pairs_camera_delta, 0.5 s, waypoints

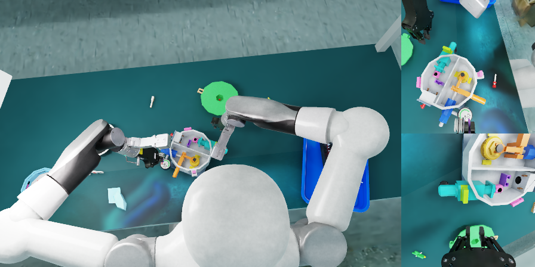R 72 -25 1189, -20 17 96, -93 -36 -13, 18. L -152 95 1117, 51 31 80, 1 93 -36, 3. Camera 1260, -1 -36 -93

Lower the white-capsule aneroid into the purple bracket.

R: position x=+0 y=+0 z=-1 grip=+1 | L: position x=+50 y=-47 z=+8 rotation rx=+0.1 ry=-11.5 rz=-30.6 grip=-3
